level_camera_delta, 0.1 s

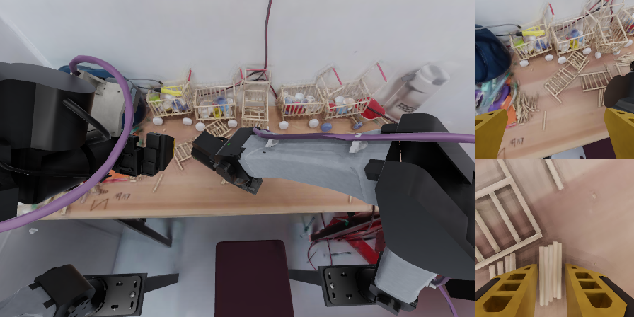R 43 527 226, 20 93 32, 87 -2 -48, 23. L -170 308 208, 15 68 72, 98 1 -22, 93. Camera 540, 3 88 47, 100 -3 0

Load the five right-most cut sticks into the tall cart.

R505505497498500497493 L500500500500500500501
